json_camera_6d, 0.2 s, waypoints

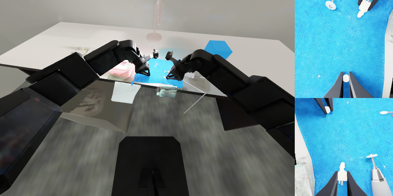R 122 -125 486, -52 21 83, 43 -78 46, 13. L 6 -146 499, 50 41 76, 8 85 -52, 8. Base. Camera 376, 0 -50 -86
{"right": {"position": [0.122, -0.125, 0.486], "rotation": [-0.740, -0.596, -0.313, 0.428, -0.776, 0.464], "gripper": 0.013}, "left": {"position": [0.006, -0.146, 0.499], "rotation": [0.863, -0.321, -0.391, 0.082, 0.852, -0.517], "gripper": 0.008}, "base": [0.000, 0.000, 0.000]}

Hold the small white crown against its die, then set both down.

{"right": {"position": [0.115, -0.128, 0.476], "rotation": [-0.742, -0.568, -0.357, 0.383, -0.796, 0.469], "gripper": 0.008}, "left": {"position": [0.012, -0.146, 0.490], "rotation": [0.842, -0.313, -0.439, 0.050, 0.856, -0.514], "gripper": 0.004}, "base": [0.000, 0.000, 0.000]}
